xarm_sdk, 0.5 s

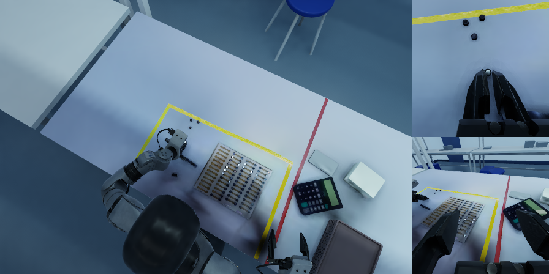R 168 -276 197, 88 40 -25, 39 -92 -7, 80. L 299 175 16, 70 -5 -71, -8 -100 -1, 9. Camera 104 -38 964, 26 15 -95, 50 -87 0
right.set_servo_cartesian([168.5, -276.0, 197.3, -164.8, -75.1, 8.6])
right.set_gripper_position(850)
left.set_servo_cartesian([299.0, 175.4, 16.2, -179.4, -44.4, -4.9])
left.set_gripper_position(100)

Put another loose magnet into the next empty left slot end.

right.set_servo_cartesian([168.5, -276.0, 197.4, -165.0, -75.1, 8.8])
left.set_servo_cartesian([264.7, 76.8, 36.6, -180.1, -44.4, -25.1])
left.set_gripper_position(45)
